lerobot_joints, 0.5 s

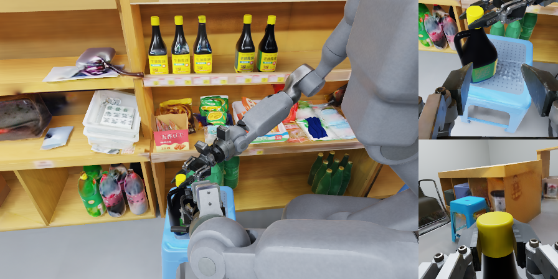R joints -40 75 -19 61 28 24 -19, 559 128 246, 58 81 -1, 81 -58 0, 30. L joints 25 -24 24 -82 -41 -2 57, 474 249 306, 23 -77 -59, -96 -29 0, 51. Camera 397 704 870, 8 -79 -61, -99 -10 -1
{"right_j1.pos": -39.8, "right_j2.pos": 74.5, "right_j3.pos": -18.8, "right_j4.pos": 60.7, "right_j5.pos": 27.8, "right_j6.pos": 24.5, "right_j7.pos": -18.6, "right_grip.pos": 35, "left_j1.pos": 25.2, "left_j2.pos": -23.9, "left_j3.pos": 23.7, "left_j4.pos": -81.7, "left_j5.pos": -41.0, "left_j6.pos": -2.1, "left_j7.pos": 57.3, "left_grip.pos": 58}

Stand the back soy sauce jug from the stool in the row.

{"right_j1.pos": -46.0, "right_j2.pos": 68.1, "right_j3.pos": -16.8, "right_j4.pos": 75.2, "right_j5.pos": 26.5, "right_j6.pos": 19.2, "right_j7.pos": -8.0, "right_grip.pos": 0, "left_j1.pos": 25.2, "left_j2.pos": -23.9, "left_j3.pos": 23.7, "left_j4.pos": -81.7, "left_j5.pos": -41.0, "left_j6.pos": -2.1, "left_j7.pos": 57.3, "left_grip.pos": 59}
